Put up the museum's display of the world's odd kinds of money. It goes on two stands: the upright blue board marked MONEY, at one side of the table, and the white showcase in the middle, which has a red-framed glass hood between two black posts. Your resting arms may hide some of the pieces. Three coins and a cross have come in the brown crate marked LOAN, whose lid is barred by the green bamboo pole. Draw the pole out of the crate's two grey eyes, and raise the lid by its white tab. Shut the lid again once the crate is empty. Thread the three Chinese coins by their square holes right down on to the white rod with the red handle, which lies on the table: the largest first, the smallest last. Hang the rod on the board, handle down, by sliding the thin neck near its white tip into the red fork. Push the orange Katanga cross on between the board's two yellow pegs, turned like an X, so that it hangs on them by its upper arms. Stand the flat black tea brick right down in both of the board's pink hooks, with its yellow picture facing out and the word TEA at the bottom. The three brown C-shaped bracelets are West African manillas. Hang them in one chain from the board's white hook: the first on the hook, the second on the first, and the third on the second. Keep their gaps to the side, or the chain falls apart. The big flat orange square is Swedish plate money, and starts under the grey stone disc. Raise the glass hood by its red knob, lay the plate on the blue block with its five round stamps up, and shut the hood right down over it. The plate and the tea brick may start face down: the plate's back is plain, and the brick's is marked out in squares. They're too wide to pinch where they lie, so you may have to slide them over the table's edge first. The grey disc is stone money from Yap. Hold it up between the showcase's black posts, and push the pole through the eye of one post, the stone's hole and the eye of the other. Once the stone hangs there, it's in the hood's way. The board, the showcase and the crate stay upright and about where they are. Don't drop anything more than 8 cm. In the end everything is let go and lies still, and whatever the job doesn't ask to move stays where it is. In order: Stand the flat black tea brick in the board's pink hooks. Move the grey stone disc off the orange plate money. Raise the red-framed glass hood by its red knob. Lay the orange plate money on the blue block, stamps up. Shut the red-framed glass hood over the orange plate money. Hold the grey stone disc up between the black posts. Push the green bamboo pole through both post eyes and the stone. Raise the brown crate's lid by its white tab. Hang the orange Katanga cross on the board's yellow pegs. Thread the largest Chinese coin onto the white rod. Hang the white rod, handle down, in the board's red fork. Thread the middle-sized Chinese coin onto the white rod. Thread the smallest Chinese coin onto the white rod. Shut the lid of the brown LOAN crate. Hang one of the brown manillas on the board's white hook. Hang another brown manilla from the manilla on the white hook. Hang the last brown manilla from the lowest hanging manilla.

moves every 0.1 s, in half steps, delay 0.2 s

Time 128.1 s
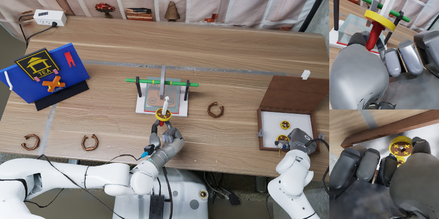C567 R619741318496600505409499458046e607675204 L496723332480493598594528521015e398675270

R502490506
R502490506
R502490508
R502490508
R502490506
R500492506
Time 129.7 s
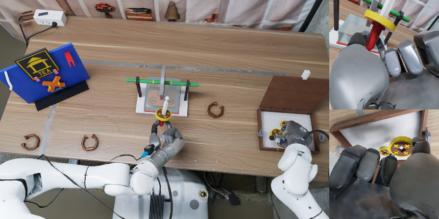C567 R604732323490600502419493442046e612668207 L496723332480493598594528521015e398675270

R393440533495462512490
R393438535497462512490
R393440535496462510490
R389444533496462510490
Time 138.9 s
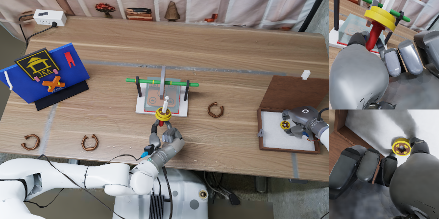C567 R628749338509600500492500400034e613667227 L496723332480493598594528521015e398675270

R500504498500500500469
R500504498500500500469
hold
hold
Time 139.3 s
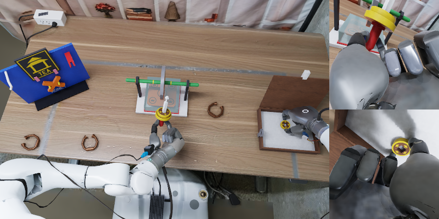C567 R628749338508600500492501400034e613666227 L496723332480493598594528521015e398675270

hold
R500476498
R500450498
R502434504
R502432510
R502460506
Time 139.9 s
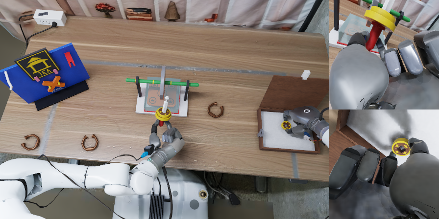C567 R628743337508600499492499400034e614665225 L496723332480493598594528521015e398675270

R500480506
R500490504
R498490506
R500490506
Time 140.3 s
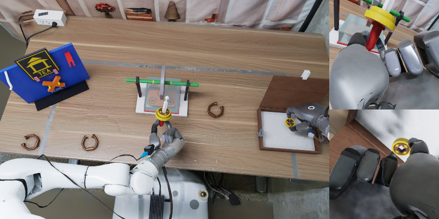C567 R628739337509600499492499400034e615663224 L496723332480493598594528521015e398675270

R500490506
R500492504
R500494504
R498496502
hold
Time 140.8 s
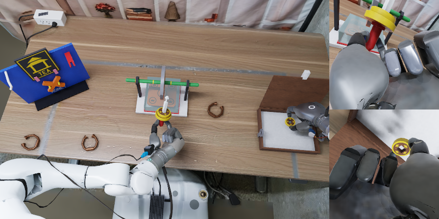C567 R628738337509600499492500400034e615663224 L496723332480493598594528521015e398675270

hold
hold
hold
R478482497500498506490
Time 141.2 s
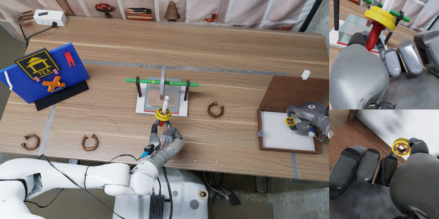C567 R628738337508600500492500400034e616662223 L496723332480493598594528521015e398675270

R456464496501494512490
R428438495503488518490
R412422494501486522490
R404416494501486524490
R404416496501488522490
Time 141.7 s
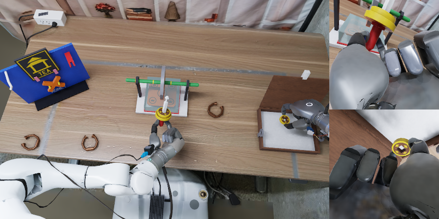C567 R615727336495600500498500400034e616661222 L496723332480493598594528521015e398675270

R400418497499488522490
R400418499497488522490e498506502
R400420501495490520490e496508510
R396418507495492520490
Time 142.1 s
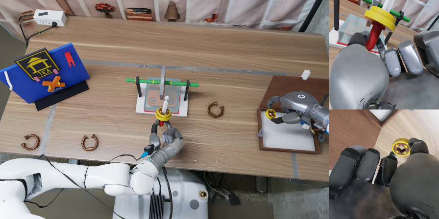C567 R595710335479598497506498400034e617659221 L496723332480493598594528521015e398675270

R392418511495492518490
R390426511493492516490
R386432509491492514490
R384434509489494513490
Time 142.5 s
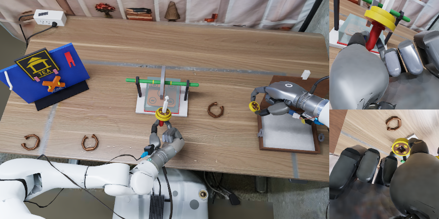C567 R574694337465593491511495401034e617659225 L496723332480493598594528521015e398675270

R380440512488496511490e490508552
R376446514488496509490e485516563
R367454518488492507490
R367462520488490503490
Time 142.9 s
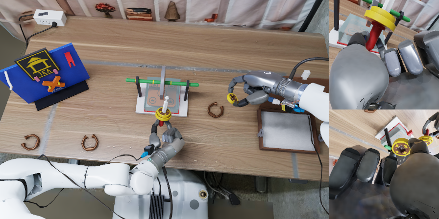C567 R551683339458589481513486402034e615658235 L496723332480493598594528521015e398675270

R365478524488488493490
R363492526489484486490
R363508528489474476490
R369524532488470466490
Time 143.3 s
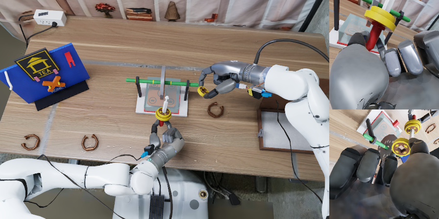C567 R525680344463588470519475405034e607659255 L496723332480493598594528521015e398675270

R399524531492472466490e422442622
R427522523497476472490e440434589
R471512515499488482490
R490504504500496494490
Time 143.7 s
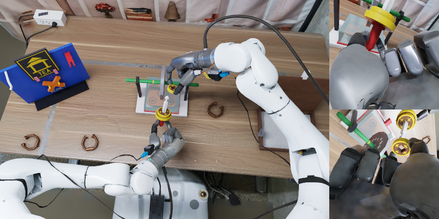C567 R505686349488591459529464411034e594655277 L496723332480493598594528521015e398675270

hold
hold
hold
hold
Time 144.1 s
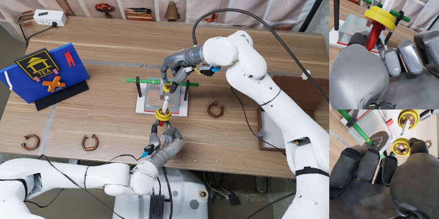C567 R504686349491591459530463412034e591651281 L496723332480493598594528521015e398675270

R498514496
R498526492498500498490
R495536486
R495536484496500500490e512492493
R497524488e512486497
R504510498
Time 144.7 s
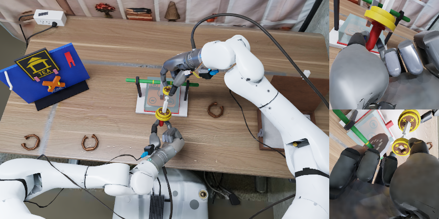C567 R502692348490590458530462413034e592652280 L496723332480493598594528521015e398675270

R498504498
R496512492
R495518488
R495522488
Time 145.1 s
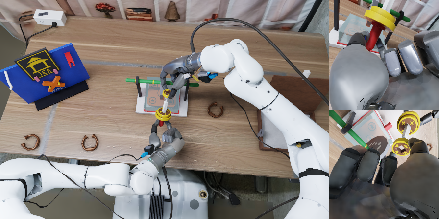C567 R503693347491590458530462413034e593651279 L496723332480493598594528521015e398675270

R495522488e510492496
R495524488e510492496
R497528482 L502496502
R493532480
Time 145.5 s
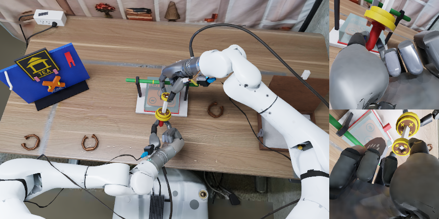C567 R502697345491590458530462412034e594651278 L495723332480493598593529521015e398675270

R493536480
R493540478
R493544476
R493546474
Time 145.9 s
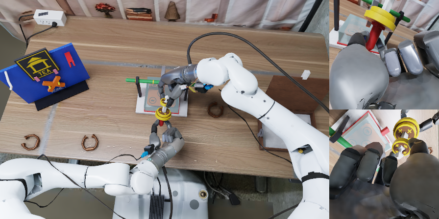C567 R501703342491590458530462412034e595653276 L496723333480493598594528521015e398675270

R495530482
R498512490
hold
hold
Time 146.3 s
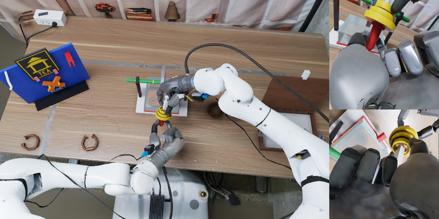C567 R500709339491590457530461413034e596656275 L496723333480493598594528521015e398675270

R500498500500500500528
R500498500500500500528
R500500500500500500521
hold
R502480510
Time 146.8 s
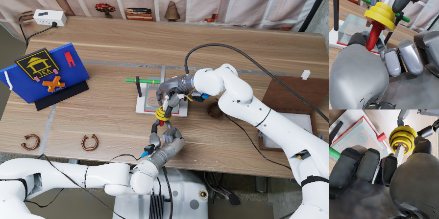C567 R500709339491590457530461413056e596655275 L496723333480493598594528521015e398675270

R507462520
R512432538
R514416545
R509410558506506506500
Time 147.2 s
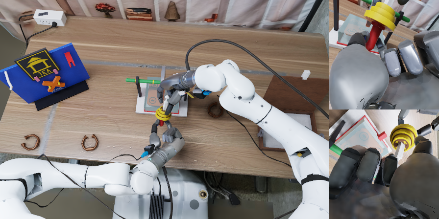C567 R501703341492589456530460413056e595653277 L496723333480493598594528521015e398675270

R501412566510510510500
R482424581517524523496 L475500513504494502490
R464434596526534535500 L449502524510488502490
R476448591526538535500 L412504542514480501490
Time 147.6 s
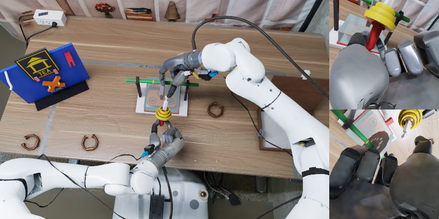C567 R501686355480591465525470408056e594650279 L495723333479492597593528523015e397674269

R488454587524540535500 L390510549516474501490
R516454585524544535500 L378510554518470501490
R538460580522546533500 L382510553518472501490
R570468575517548529495 L382510553518472501490
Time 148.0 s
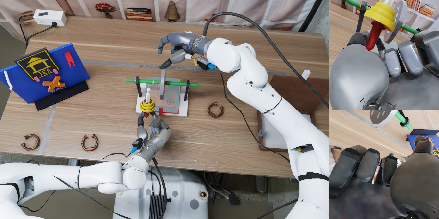C567 R499675375451587493501492400054e594656276 L475722344463480591588524541015e392673265

R585472568515550527495e508540466 L380510554518472501490
R607482557515550523500 L380510556518472501490
R618492545513550521500 L378508556518470501490
R628506530509548518500 L380506556520470501490
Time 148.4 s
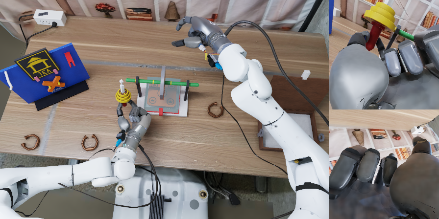C567 R516668390438575524466503406049e595664269 L452723355446468578578517560015e389673262

R627514518507544516500 L382506555520472501490
R629518510507542514494 L384508555518472501490
R630524504505542512494 L382506555518472501490
R628528492502542510500 L406502546516476501490
